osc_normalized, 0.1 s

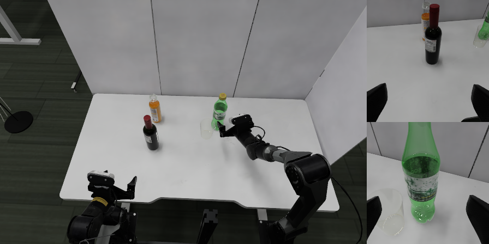R 430 -124 160, 85 37 -37, 40 -92 0, 99. L 109 279 249, 85 -13 -52, -15 -99 1, 99. Camera -179 37 1024, 56 4 -82, 6 -100 -1

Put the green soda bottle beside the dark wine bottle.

[0.046, 0.023, -0.018, 0.000, 0.000, 0.000, -1.00, 0.000, 0.000, 0.000, 0.000, 0.000, 0.000, -1.00]
